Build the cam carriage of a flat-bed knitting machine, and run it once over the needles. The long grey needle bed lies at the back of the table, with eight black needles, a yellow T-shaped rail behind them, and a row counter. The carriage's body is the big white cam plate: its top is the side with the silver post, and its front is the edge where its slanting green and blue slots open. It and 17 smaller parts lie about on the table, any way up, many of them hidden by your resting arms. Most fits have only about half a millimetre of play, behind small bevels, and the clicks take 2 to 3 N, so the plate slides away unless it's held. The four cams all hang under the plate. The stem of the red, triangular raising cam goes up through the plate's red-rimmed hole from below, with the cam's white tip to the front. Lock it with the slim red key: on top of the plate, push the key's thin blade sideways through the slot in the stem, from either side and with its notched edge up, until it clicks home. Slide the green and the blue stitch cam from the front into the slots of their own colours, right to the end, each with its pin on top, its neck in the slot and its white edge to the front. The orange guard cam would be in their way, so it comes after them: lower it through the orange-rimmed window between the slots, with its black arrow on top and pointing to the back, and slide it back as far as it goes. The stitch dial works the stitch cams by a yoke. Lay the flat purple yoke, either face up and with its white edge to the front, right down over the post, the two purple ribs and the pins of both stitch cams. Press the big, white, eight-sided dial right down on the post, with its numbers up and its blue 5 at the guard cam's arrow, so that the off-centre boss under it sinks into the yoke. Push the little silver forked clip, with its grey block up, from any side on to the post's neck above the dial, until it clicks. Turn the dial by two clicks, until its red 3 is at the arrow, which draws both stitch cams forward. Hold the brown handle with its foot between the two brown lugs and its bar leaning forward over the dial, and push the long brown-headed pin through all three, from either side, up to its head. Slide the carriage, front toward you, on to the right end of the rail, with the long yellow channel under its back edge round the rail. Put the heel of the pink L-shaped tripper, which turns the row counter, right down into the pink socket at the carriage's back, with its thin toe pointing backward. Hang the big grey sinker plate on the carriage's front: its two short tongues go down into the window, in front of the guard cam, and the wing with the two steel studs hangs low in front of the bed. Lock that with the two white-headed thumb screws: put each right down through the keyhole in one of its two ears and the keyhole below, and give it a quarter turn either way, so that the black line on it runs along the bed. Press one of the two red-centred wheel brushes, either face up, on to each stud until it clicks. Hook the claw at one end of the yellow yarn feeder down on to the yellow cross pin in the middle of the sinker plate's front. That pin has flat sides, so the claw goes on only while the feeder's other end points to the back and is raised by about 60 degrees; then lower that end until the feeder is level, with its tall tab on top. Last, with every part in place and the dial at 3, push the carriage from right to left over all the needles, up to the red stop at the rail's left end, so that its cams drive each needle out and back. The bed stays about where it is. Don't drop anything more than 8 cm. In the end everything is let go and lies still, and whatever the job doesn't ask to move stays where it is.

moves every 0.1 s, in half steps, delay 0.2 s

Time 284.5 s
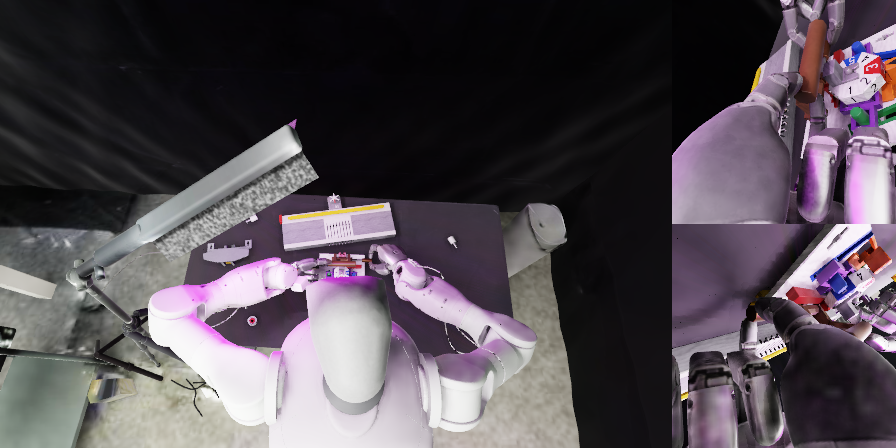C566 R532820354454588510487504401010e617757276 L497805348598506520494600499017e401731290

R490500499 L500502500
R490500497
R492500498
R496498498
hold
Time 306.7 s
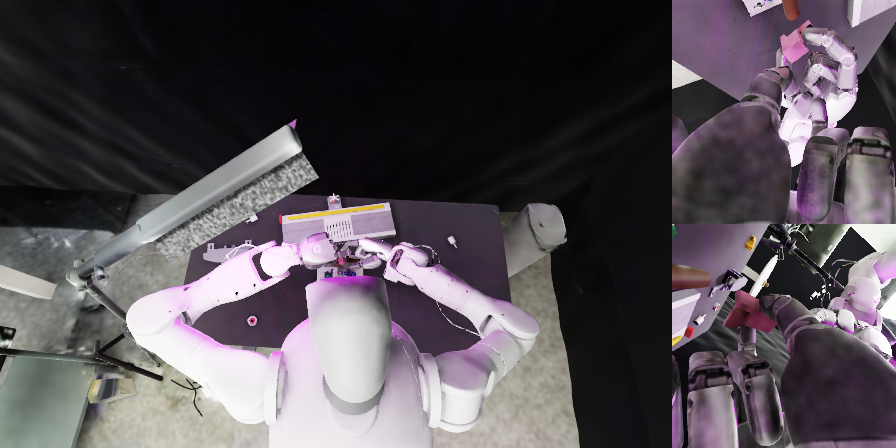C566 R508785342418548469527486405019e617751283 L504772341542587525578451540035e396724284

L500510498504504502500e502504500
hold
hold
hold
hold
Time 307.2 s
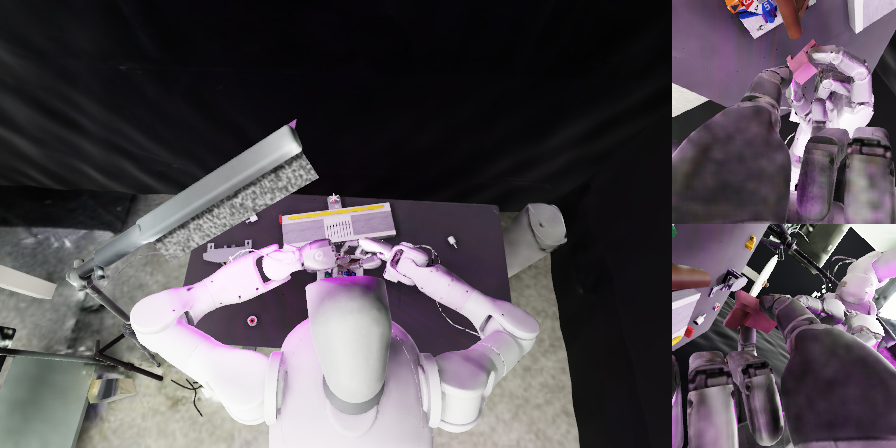C566 R508785342418548469527486405019e617751283 L504777341540587529582452532035e397726285

L502506502
L504510502
L506512502
L506510504500502500500
L506508502
L504508502
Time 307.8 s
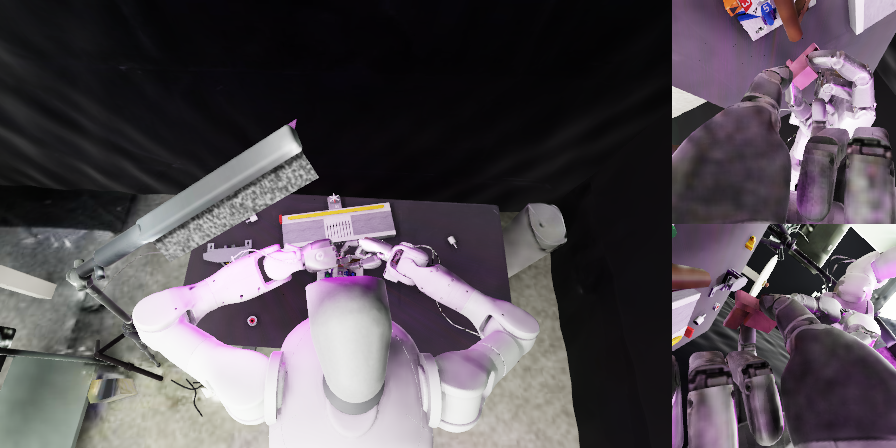C566 R508785342418548469527486405019e617751283 L505779341540587529582452531035e397727286

L504508502e505488512
L504506502e505486512
L504502504
L502504502500502500500
L502504502
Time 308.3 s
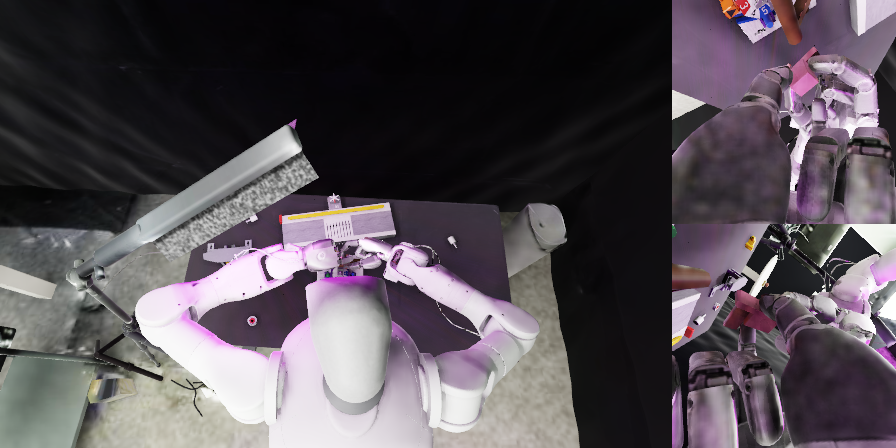C566 R508785342418548469527486405019e617751283 L506780342540587529582452531035e399726288

L502506500
L502508500
L502508502e505490510
L504506502e505486512
L504502504
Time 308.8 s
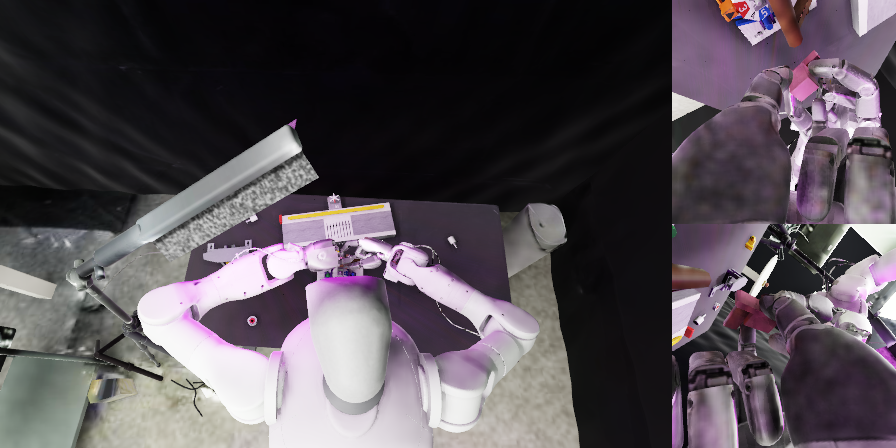C566 R508785342418548469527486405019e617751283 L506782342540587529582452530035e399726289

L504506502
L502504502
L500502500500500500464
L500500500500500500464
L502498500500500500489
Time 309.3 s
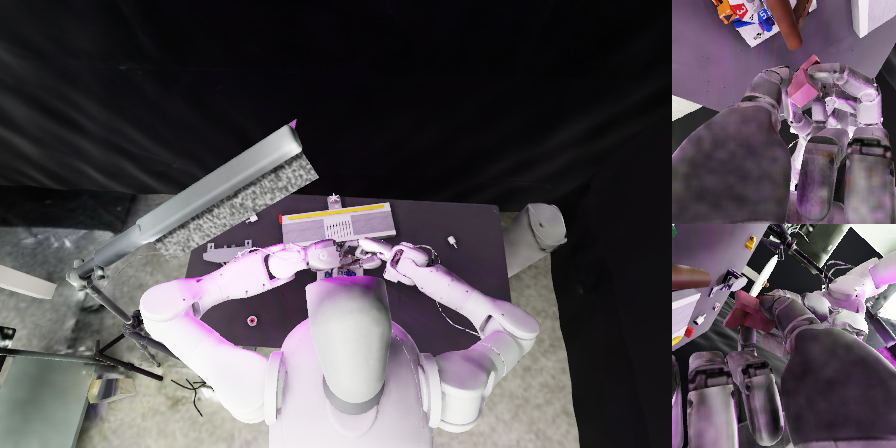C566 R508785342418548469527486405019e617751283 L507783343540587529582452530024e400725291

L502498500500500500489
L502498500500500500489
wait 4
R500500500500500500523
R500500500500500500523
R500500498500500500516
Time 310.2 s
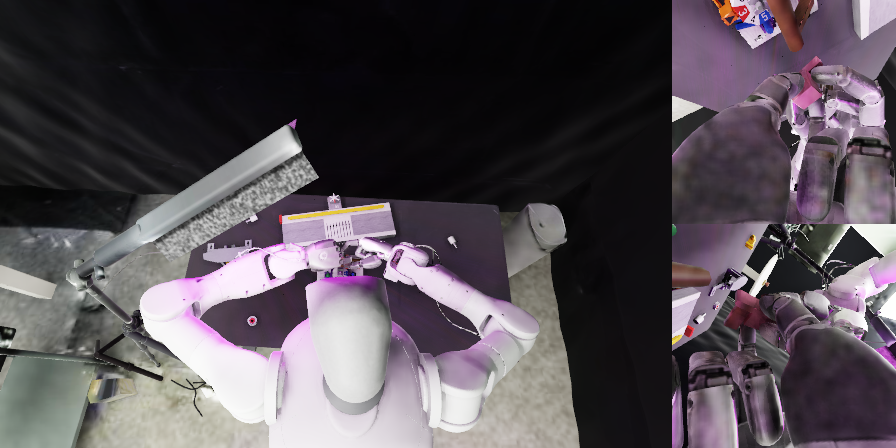C566 R508785342418548469527486405019e617751283 L507784343540587529583452530014e400725291

hold
hold
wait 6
R518500507e506494496
R553498517e519482487
R561496519e523480485
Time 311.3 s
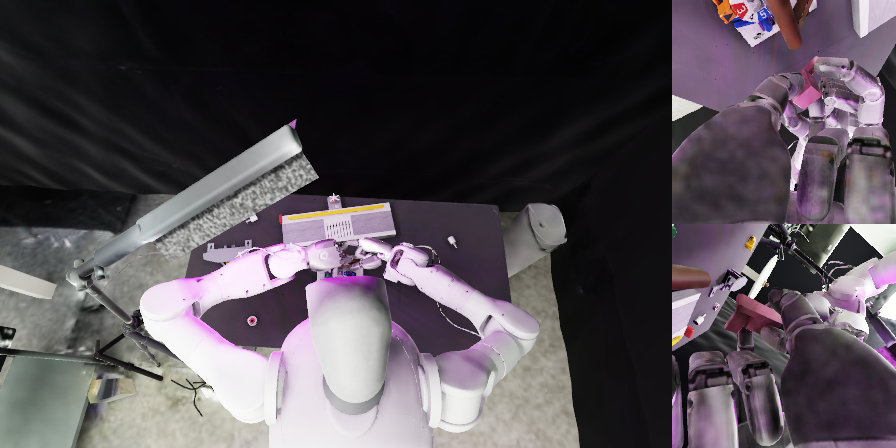C566 R509785342418548469527486405036e617750283 L507783343540587529583452530014e400725291

R532496510e510490493
R506498500
hold
hold
hold
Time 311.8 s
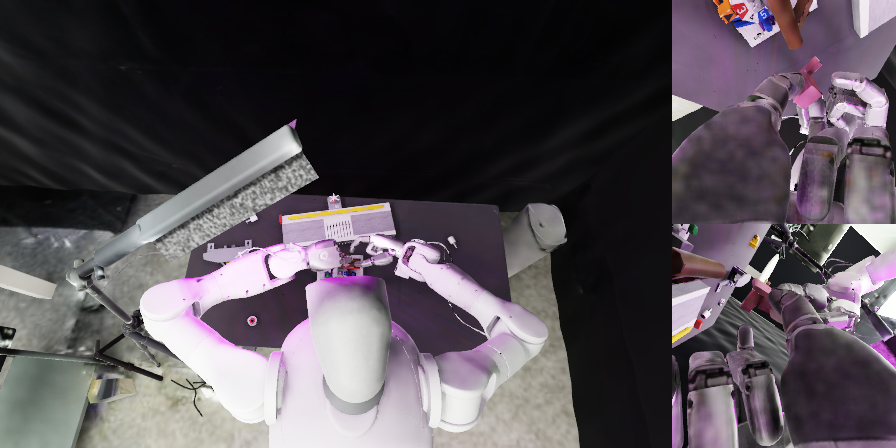C566 R517784345418549470527486405036e621747280 L507783343540587529583452530014e400725291

R534518508507504488500e515486489
R615552524522514461500e542456464
R678566534531522442500e557434443
R653546524525518453500e545444450
R568516510511508481500e517476477
R512502503
hold
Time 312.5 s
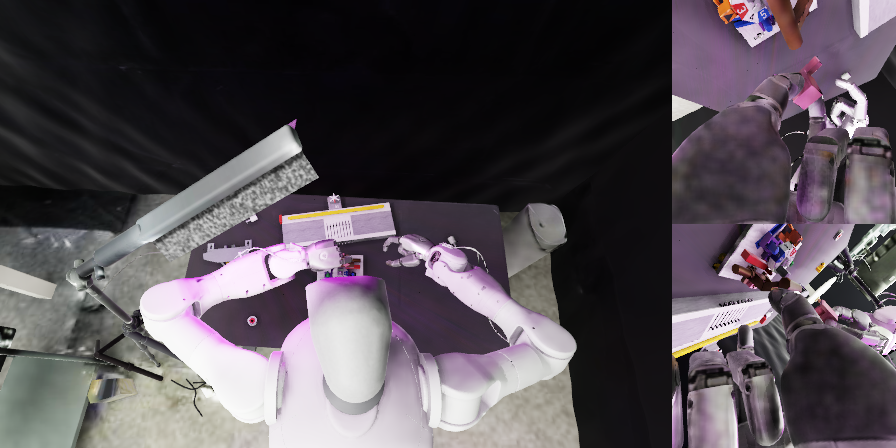C566 R546796350436576489513497401036e629737272 L507783343540587529583452530014e401724291

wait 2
L506506504500504504490e509496513
L515522517499518514490e534480546
L522534533498532530490e566454580
L513530555504538542490e593424593
L494512574511536551490e604406582
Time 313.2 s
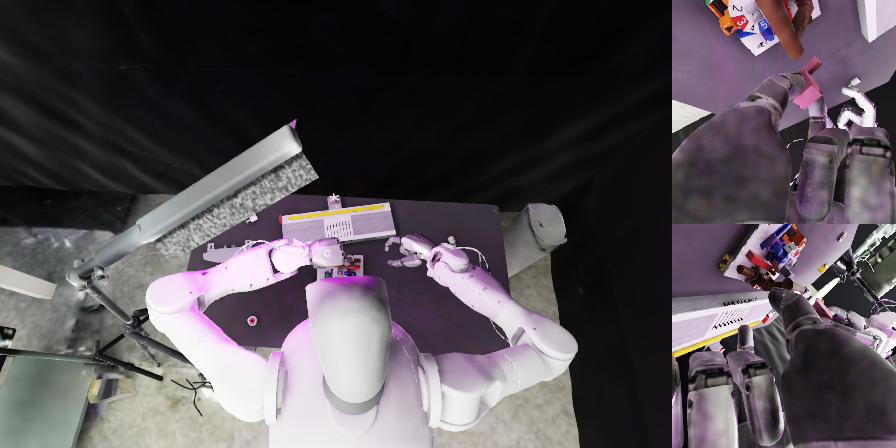C566 R547796350437577490512497401036e630737271 L508787345535591524589460523014e406721297

L478492581516528547490e593410555
L483482559512516531490e563438529
L495488524505506512490e528474509
hold
hold
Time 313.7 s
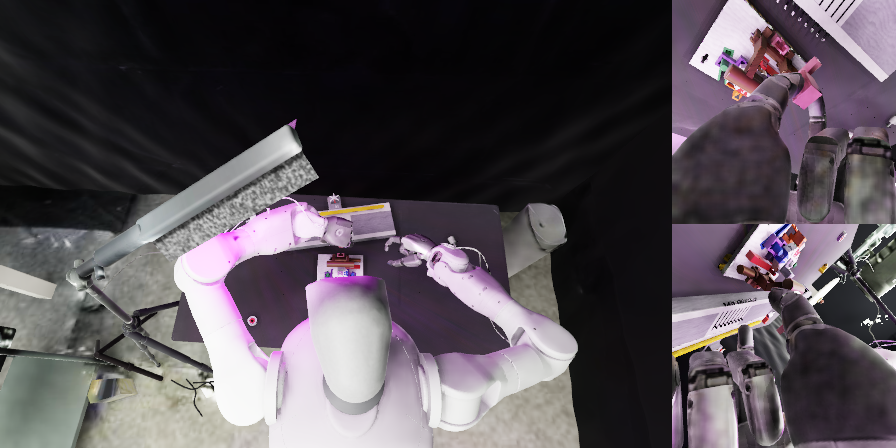C566 R547796350437577490512497401036e630737271 L506788362507596527600493499014e426703313

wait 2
L500542504e512522509
L500620504e531568520
L500636492e533578520
L501568488e518540509
L502512498
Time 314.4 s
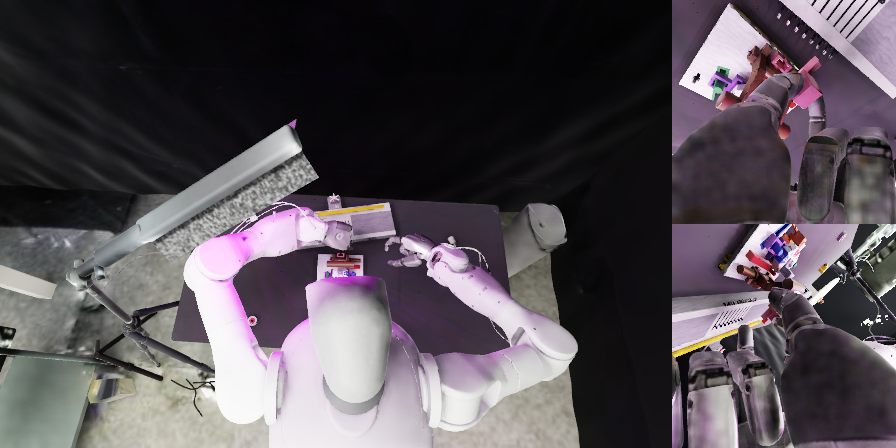C566 R547796350437577490512497401036e630737271 L505803363506596527600494499014e429709315

hold
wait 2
L500504498
L500506498502498502490
L500508498
L502508498504498502490e516482505
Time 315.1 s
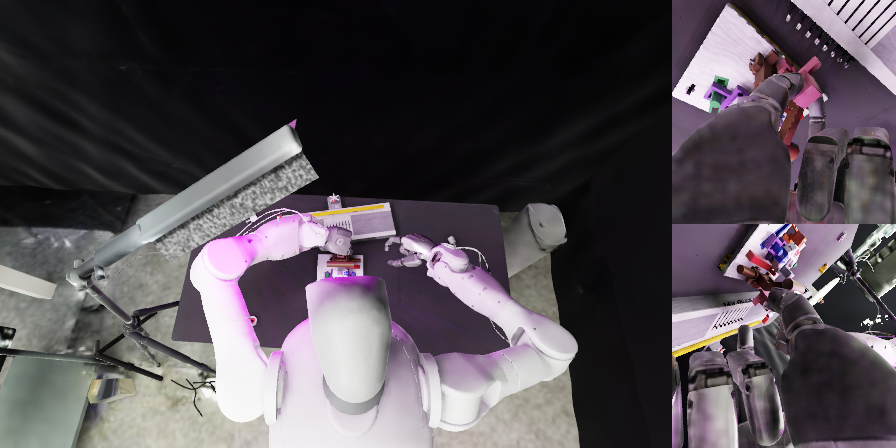C566 R547796350437577490512497401036e630737271 L505809362506596527600494499014e432713316

L500506498e518478507
L502502500
L500506500
L500506500
L500506500
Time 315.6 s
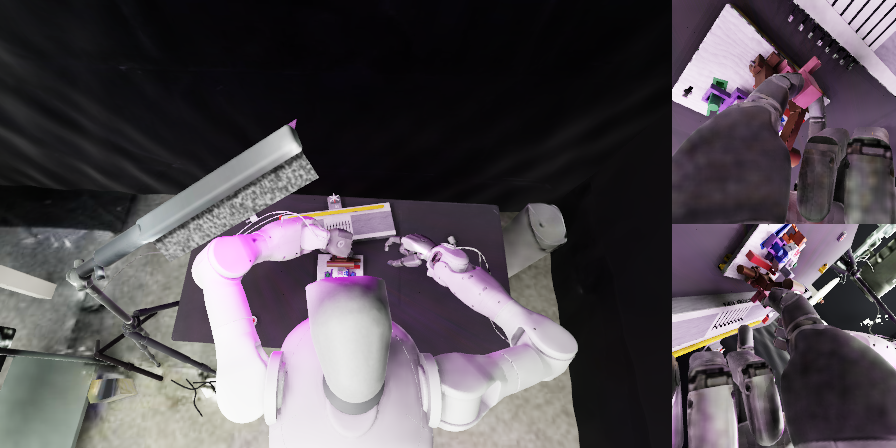C566 R547796350437577490512497401036e630737271 L506810361505596529600495500014e434711317

L500504500e510492503
Le510492503
hold
hold
hold
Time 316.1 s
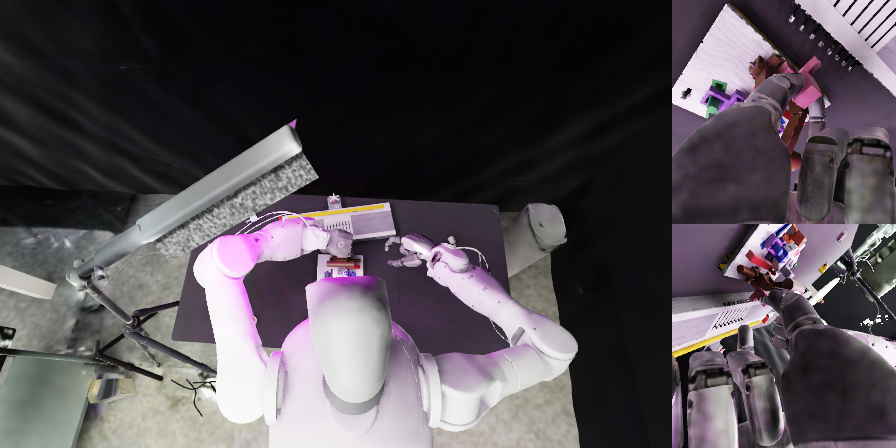C566 R547796350437577490512497401036e630737271 L506811361505596529600495500014e435711317

L500504500
L500508500
L500508500
L500508500
L500508500
L500508498e514492505
L500508498e516490505
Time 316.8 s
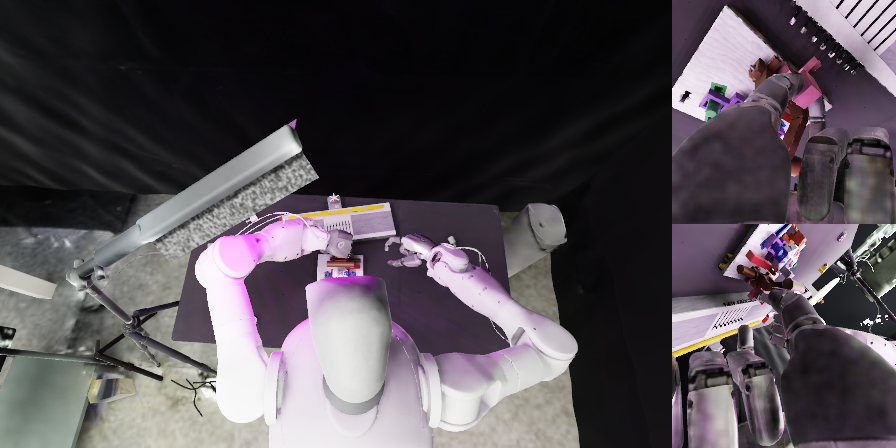C566 R547796350437577490512497401036e630737271 L506813361505596529600495500014e436712317

L500506500
L500504500
L500506500
hold
hold
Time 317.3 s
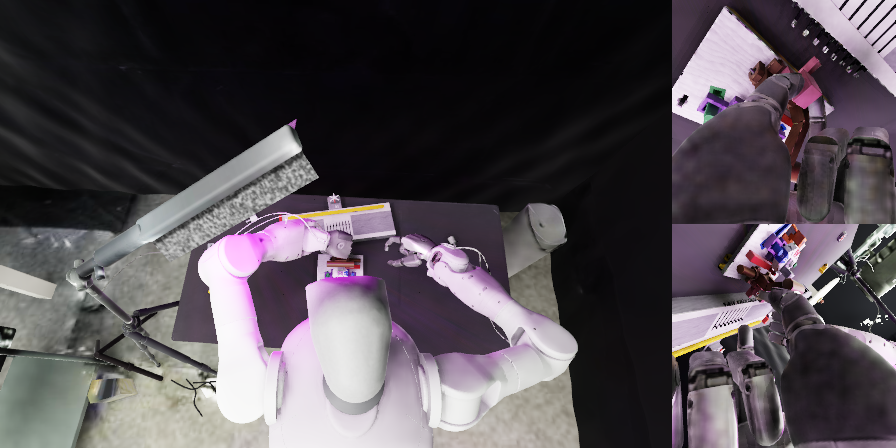C566 R547796350437577490512497401036e630737271 L506814361505595529600495500014e438711318

hold
hold
L500502498500500500522
L500502498500500500522
L500502498500500500516
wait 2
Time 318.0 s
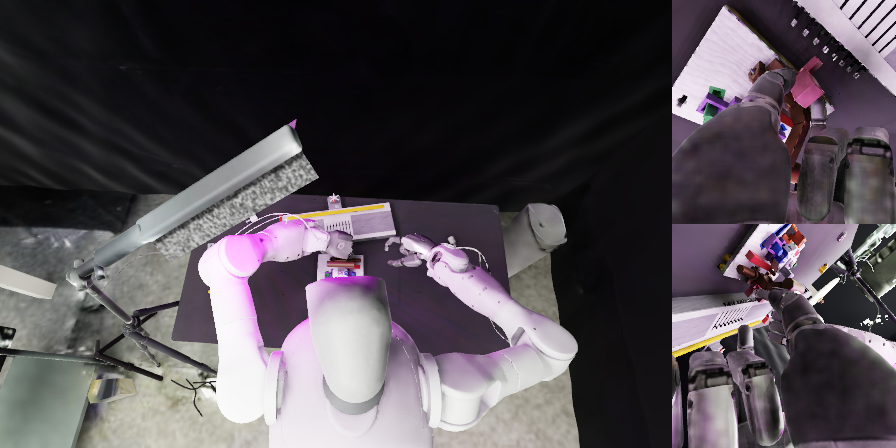C566 R547796350437577490512498401036e630737271 L506815361505595529600495500029e438711318

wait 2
L498488496
L498476494
L498474496
L498476494
L498474494
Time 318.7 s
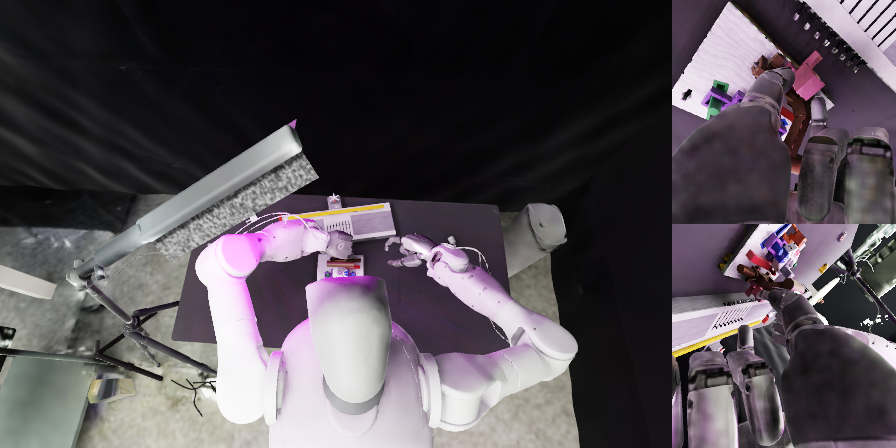C566 R547796350437577490512498401036e630737271 L506812360505595529600495499031e437709318

L498474494
L500484498
L500494500e506490500
L500500500e508492502
hold
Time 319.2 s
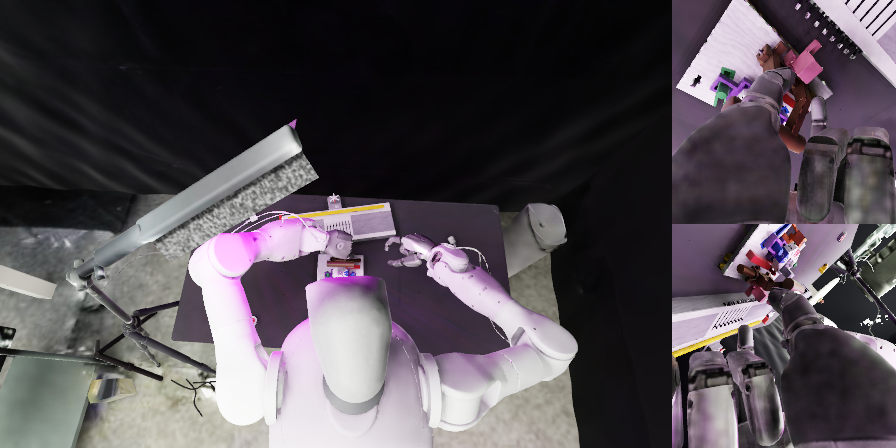C566 R547796350437577490512498401036e630737271 L505807359505595529600495500031e435705317

L516492505496492494500e498508500
L547478513491478481500e488526499
L567462524484462471500e478544497
L566450532478454467500e472554493
L546452533476458471500e474548491
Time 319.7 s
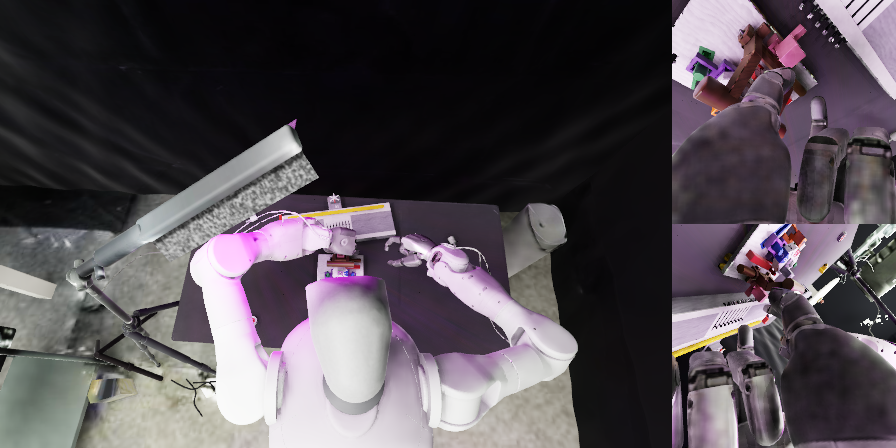C566 R547796350437577490512498401036e630737271 L512803361510596525598486512031e434708316

L523468521483472479500e482532493
L508488508492488492500e492512496
hold
hold
hold
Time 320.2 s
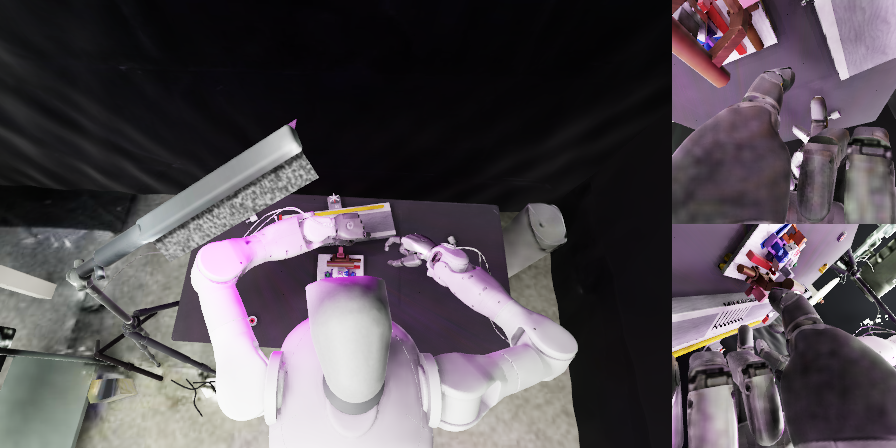C566 R547796350437577490512498401036e630737271 L521795366523596516588473539031e429717315

hold
L504498502498496498500e500504500
L509494513491486489500e496520498
L515490527481472481500e494542494
L510492537471460472500e491558487
L498494546462452468500e489568481
L479500551456448466500e487572475
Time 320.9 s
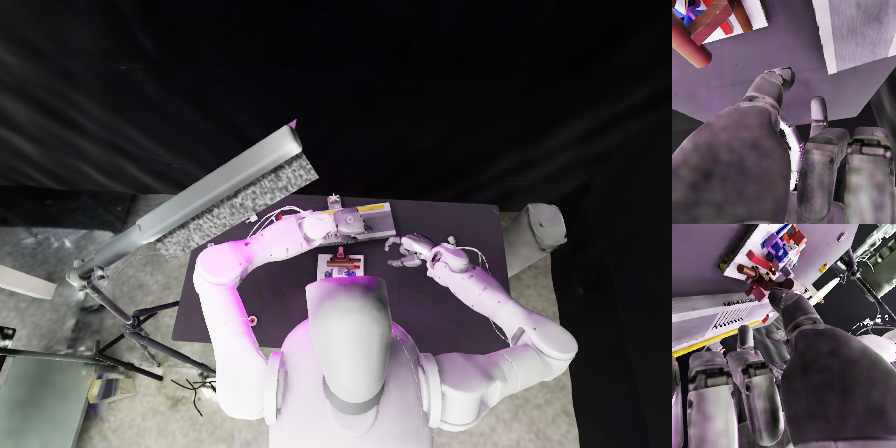C566 R547796350437577490512498401036e630737271 L523793370531595510578469555031e428723314

L461510552452446463500e486574469
L443520549452448465500e486570465
L434528541454452467500e486562463
L432530530459458472500e488550465
L443526521469470478500e490536471
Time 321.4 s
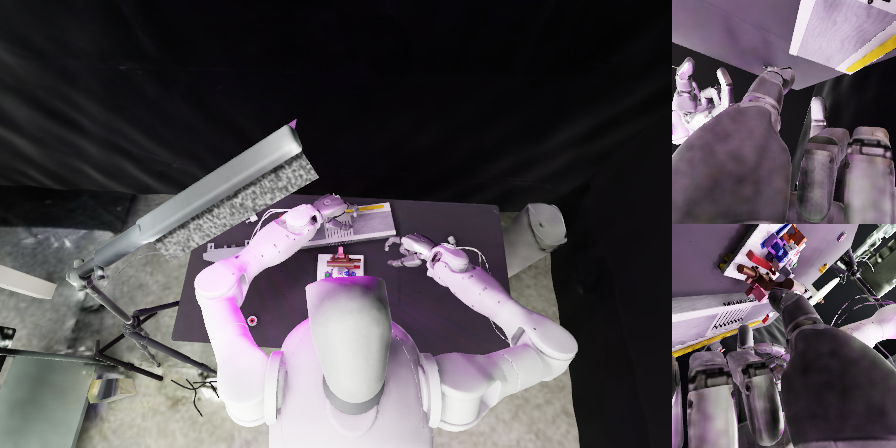C566 R547796350437577490512498401036e630737271 L514794384560580494532483593031e425740307

L463518512483482487500e495522484
L486508503494494496500e498508494
hold
hold
hold
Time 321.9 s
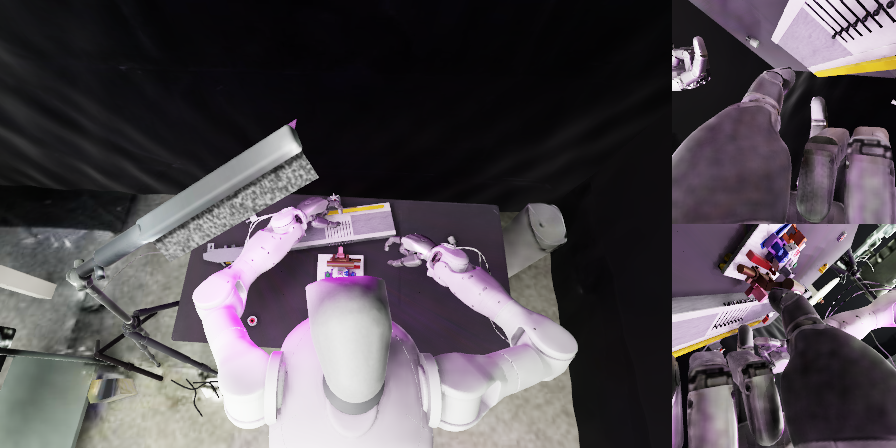C566 R547796350437577490512498401036e629738272 L505799388571570493512498599031e423748302

hold
R476502493498494498500e494512508
R417506474495482490500e475542525
R362504457495474482500e448576539
R346490454503474478500e426598538
R368474465509482478500e417602526
R407466483513494483500e421586512
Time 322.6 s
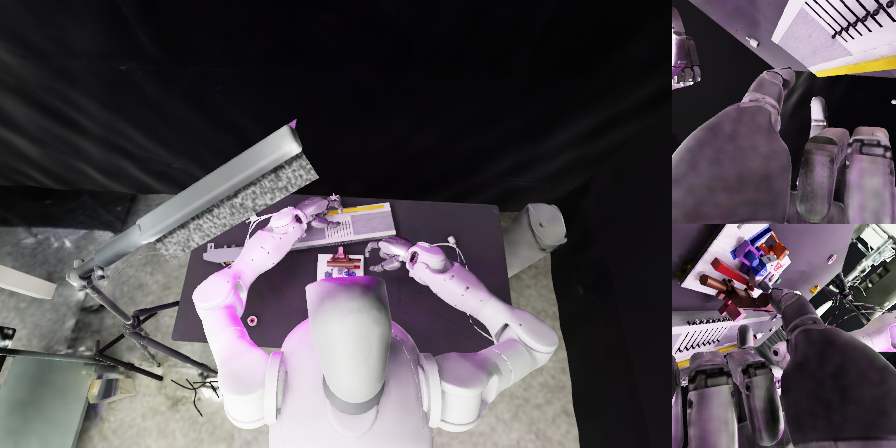C566 R527796344448583481525494403036e622747276 L505799388571570493512498599031e423748302

R450472495511500491500e446554503
R482488497e478520501
R496498500
hold
hold
